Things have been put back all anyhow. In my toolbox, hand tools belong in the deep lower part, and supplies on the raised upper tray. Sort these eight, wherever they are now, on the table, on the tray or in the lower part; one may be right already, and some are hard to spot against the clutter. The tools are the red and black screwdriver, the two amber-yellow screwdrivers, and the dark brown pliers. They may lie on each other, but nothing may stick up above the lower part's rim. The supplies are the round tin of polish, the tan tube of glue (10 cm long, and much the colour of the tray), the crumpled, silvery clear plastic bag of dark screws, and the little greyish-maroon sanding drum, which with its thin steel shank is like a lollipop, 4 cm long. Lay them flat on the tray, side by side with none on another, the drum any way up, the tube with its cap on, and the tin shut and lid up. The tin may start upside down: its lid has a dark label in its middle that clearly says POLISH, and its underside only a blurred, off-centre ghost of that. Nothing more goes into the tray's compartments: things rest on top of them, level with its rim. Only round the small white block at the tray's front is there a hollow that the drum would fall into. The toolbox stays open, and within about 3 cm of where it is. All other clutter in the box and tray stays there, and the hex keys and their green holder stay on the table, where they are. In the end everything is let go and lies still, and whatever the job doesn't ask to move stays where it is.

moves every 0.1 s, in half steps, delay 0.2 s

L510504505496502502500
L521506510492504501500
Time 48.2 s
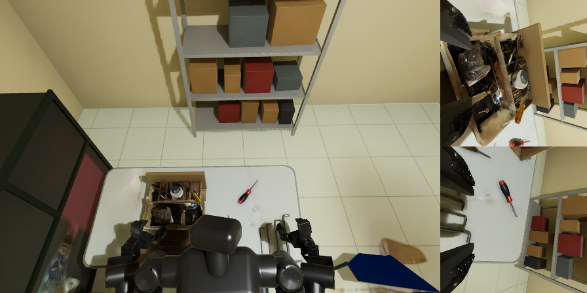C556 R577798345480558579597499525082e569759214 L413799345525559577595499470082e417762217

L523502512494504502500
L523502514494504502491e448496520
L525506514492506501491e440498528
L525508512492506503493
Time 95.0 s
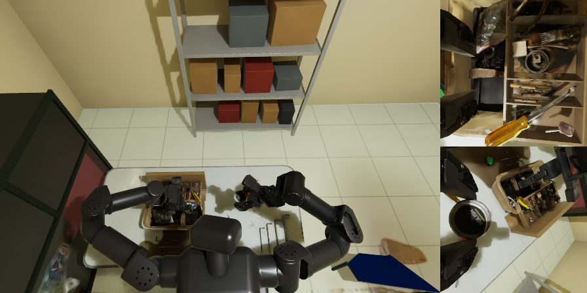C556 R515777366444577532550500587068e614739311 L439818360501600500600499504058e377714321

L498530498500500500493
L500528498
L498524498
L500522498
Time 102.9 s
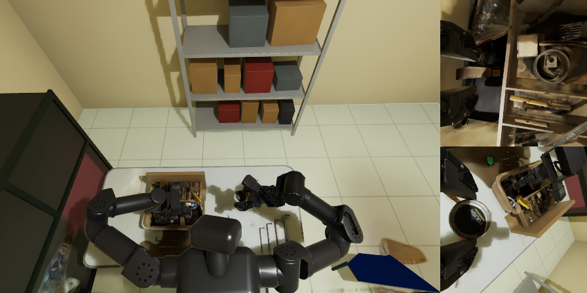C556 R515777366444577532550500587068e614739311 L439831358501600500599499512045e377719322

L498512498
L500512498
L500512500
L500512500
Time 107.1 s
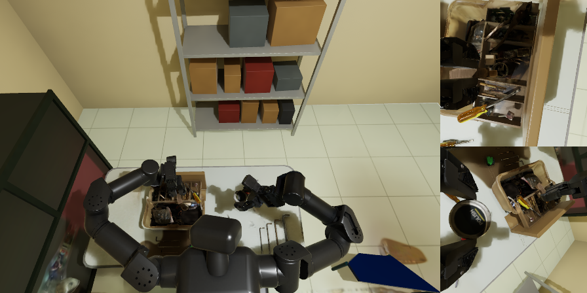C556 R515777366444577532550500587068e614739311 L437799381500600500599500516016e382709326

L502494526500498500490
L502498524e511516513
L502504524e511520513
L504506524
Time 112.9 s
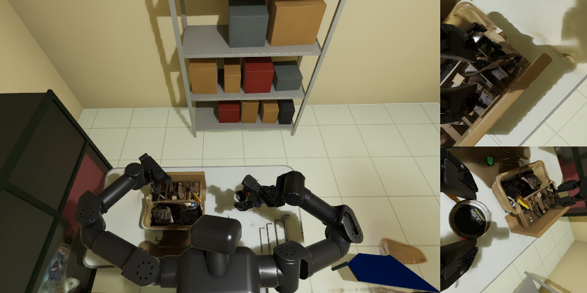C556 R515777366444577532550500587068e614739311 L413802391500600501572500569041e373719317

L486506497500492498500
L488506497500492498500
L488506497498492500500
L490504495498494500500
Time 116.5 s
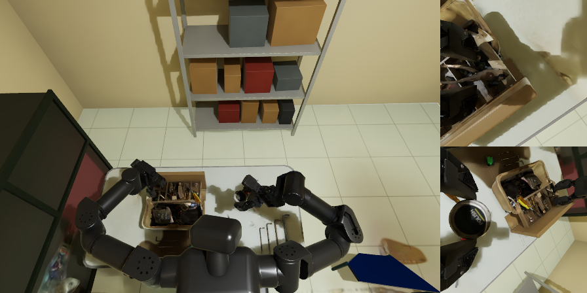C556 R515777366444577532550500587068e614739311 L405810391500600500559500580045e372725314

L500510500
L500512500e500514498
L500512498e500516498
L500500500
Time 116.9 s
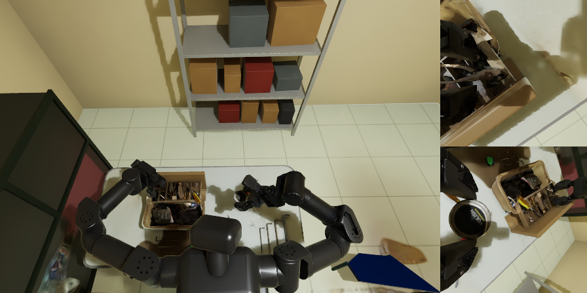C556 R515777366444577532550500587068e614739311 L405811391500600501559499580046e372726314

L500500500
hold
hold
L502496500
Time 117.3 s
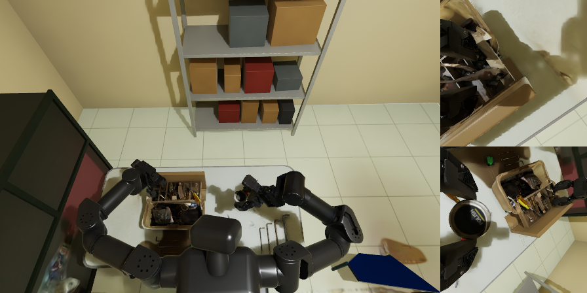C556 R515777366444577532550500587068e614739311 L405811392500600500559500580047e372727314

L502490500
L502490500502500500460
L502494502502500500460
L498498502502500500462
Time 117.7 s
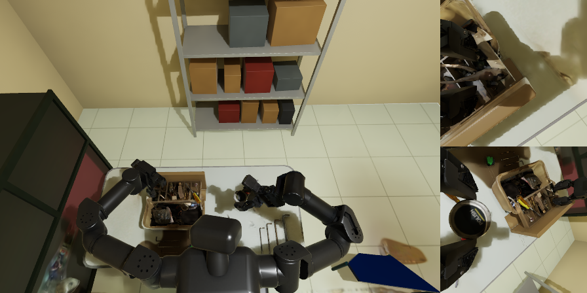C556 R515777366444577532550500587068e614739311 L406810391500600500560500580038e372727314

L498500502500500500477
L498500502500500500477
L500500500500500500476
hold
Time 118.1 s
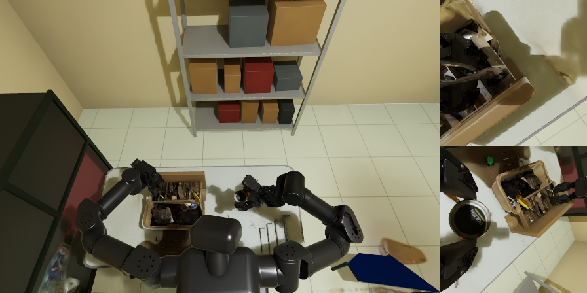C556 R515777366444577532550500587068e614739311 L405810391500600501559499580024e372726314

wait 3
L500478500
L500456500500498500490
L506438500504494500490
L510432497504490502490
L517454491504490502490
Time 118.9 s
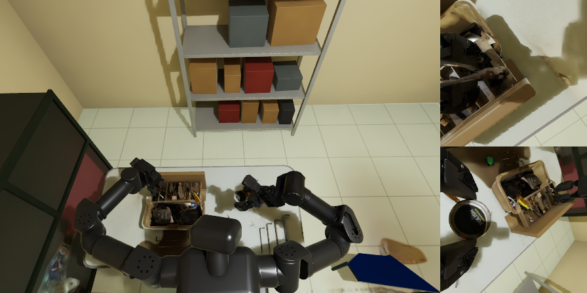C556 R515777366444577532550500587068e614739311 L405804391499600500558500582024e371725313

L523474490504492502490
L521486484502492504490
L517488489502494502490
L515494487502494502490
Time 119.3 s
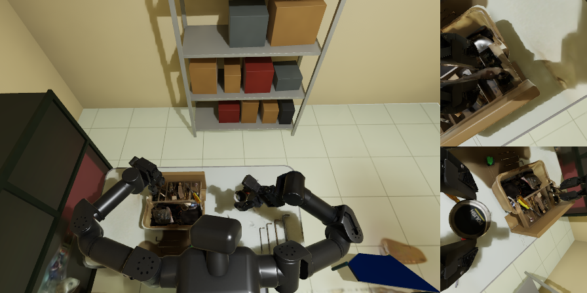C556 R515777366444577532550500587068e614739311 L409797388497600502552500585024e370723311

L517500485502494502490
L523504482500494502490
L522508480500492502490
L517506485
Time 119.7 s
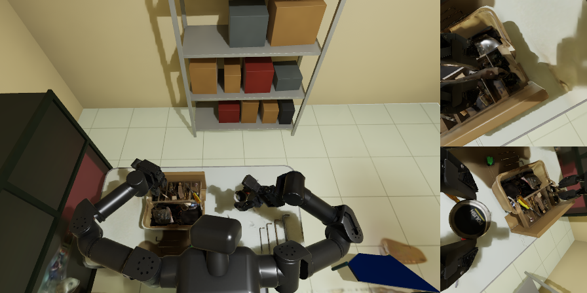C556 R515777366444577532550500587068e614739311 L413797385496600502548500588024e370723311

L517506485500496502490
L519506485502494502490
L526508480502494502490
L523506482500494502490
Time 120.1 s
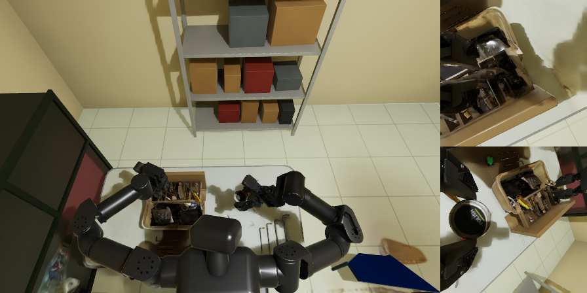C556 R515777366444577532550500587068e614739311 L416798382494600503544500590024e370724311

L519506485
L517506485500496502490
L519506483502494502490
L526506480502494502490
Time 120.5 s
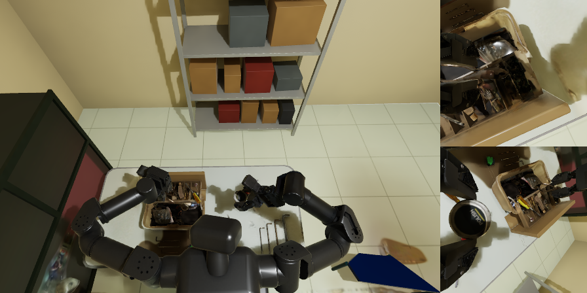C556 R515777366444577532550500587068e614739311 L420799379493600503540500592024e371725312

L524508480500494502490
L519506485
L519506485500496502490
L521506484502494504490
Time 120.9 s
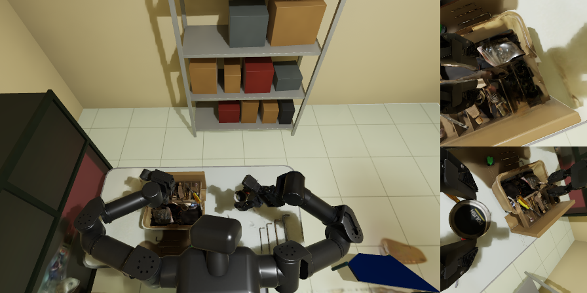C556 R515777366444577532550500587068e614739311 L425800375491600503537501593024e372726314

L524508480500494504490
L524508480500494502490
L519506485e509490515
L519506483500496502490e511488519
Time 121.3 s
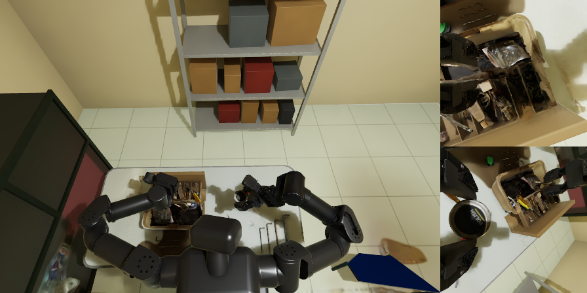C556 R515777366444577532550500587068e614739311 L428802372489599503532500595024e374726317

L519502485502494502490
L523506482502494502490
L523506482502494502490
L519506483500496502490
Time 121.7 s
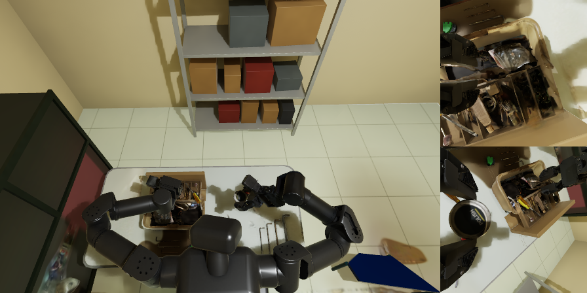C556 R515777366444577532550500587068e614739311 L432803369488599504528500596024e376726321

L517506485500496502490e518490523
L519508483500494502490e522490526
L521506482502494502490
L523506484502494502490
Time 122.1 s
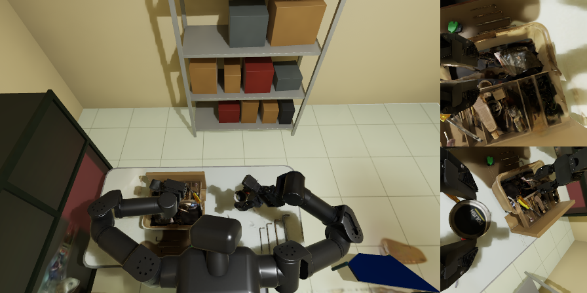C556 R515777366444577532550500587068e614739311 L436804365486599503523500597024e380726325

L517506489
L515512489500498502490
L515518487500496502490
L519522483500496502490
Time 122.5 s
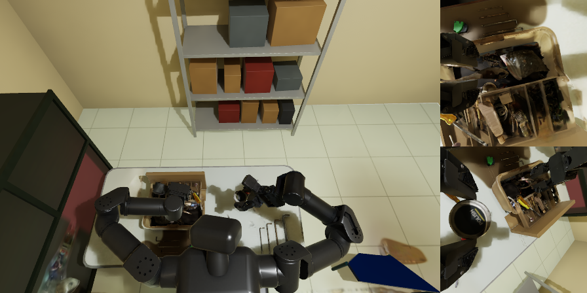C556 R515777366444577532550500587068e614739311 L439806363484599503520500598024e384726330

L513518489
L509520493
L504526496500498500490
L504530496
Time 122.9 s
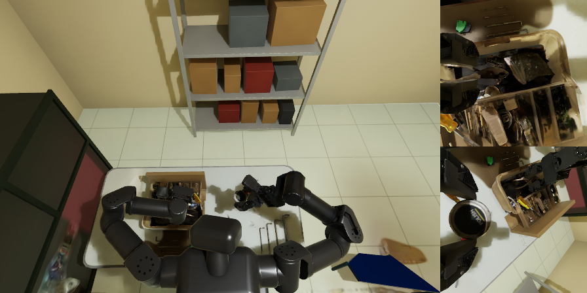C556 R515777366444577532550500587068e614739311 L442809361484599503518500598024e387729332

L504530496
L502530498
L500530498
L500528500
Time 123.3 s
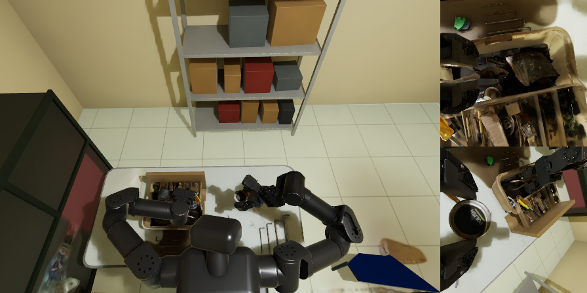C556 R515777366444577532550500587068e614739311 L443815360483599503517500598024e388732332

L502526500
L502524500
L502520500
L502518502
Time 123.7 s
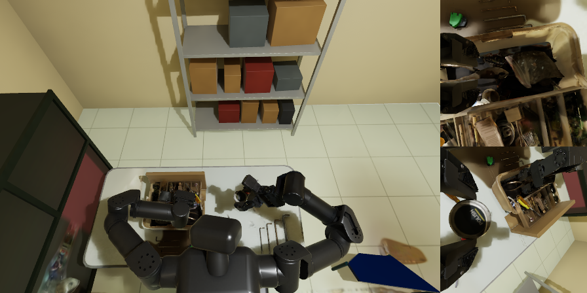C556 R515777366444577532550500587068e614739311 L442821360483599503517500599024e389736332

L502516502
L502514502
L502514502
L504512502
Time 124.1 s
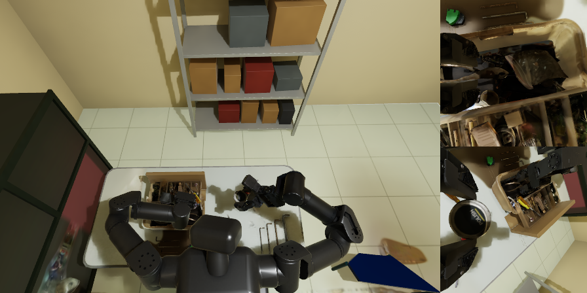C556 R515777366444577532550500587068e614739311 L442824360483599502517500599024e389738331

L504510502
L504508502
L502508502
L502506502
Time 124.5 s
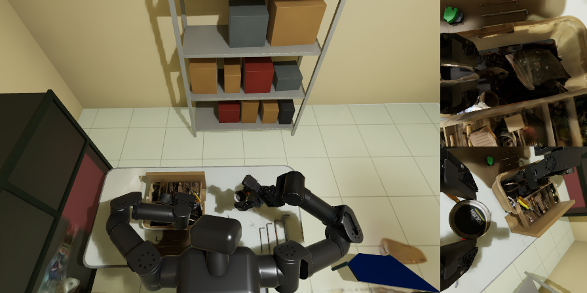C556 R515777366444577532550500587068e614739311 L442827360483599502517500599024e389740331

L502506504
L502506504
L502508502
L502510502
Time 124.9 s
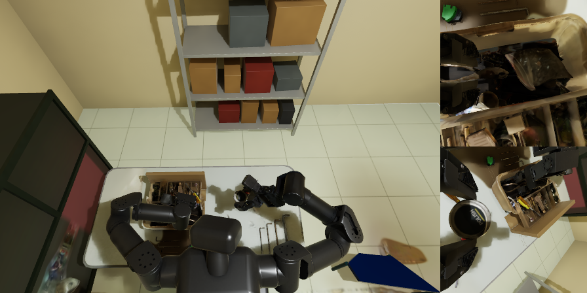C556 R515777366444577532550500587068e614739311 L442828360483599502517500599024e390741331

L502510502
L504508502
L504508502
L502506504
